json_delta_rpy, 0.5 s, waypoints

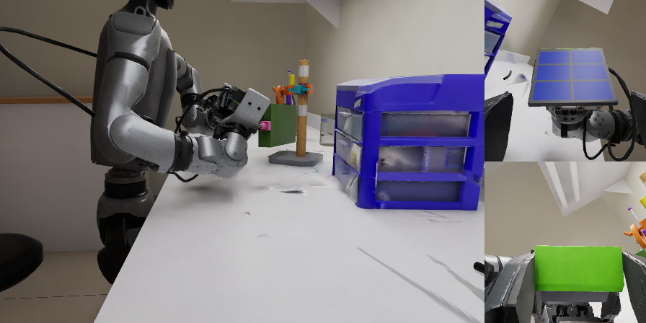R 197 -34 180, 27 76 59, 88 6 -48, 54. L 181 39 157, 25 -90 34, -87 -6 48, 74. Camera 85 -795 208, 14 97 -21, 99 -14 0

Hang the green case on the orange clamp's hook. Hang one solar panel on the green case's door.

{"right": {"position": {"x": -0.3, "y": 0.9, "z": -0.9}, "rotation": {"roll": -0.2, "pitch": 0.0, "yaw": 0.1}, "grip": 0.16}, "left": {"position": {"x": -0.2, "y": 0.3, "z": 0.7}, "rotation": {"roll": 0.0, "pitch": 0.2, "yaw": -0.2}, "grip": 0.94}}
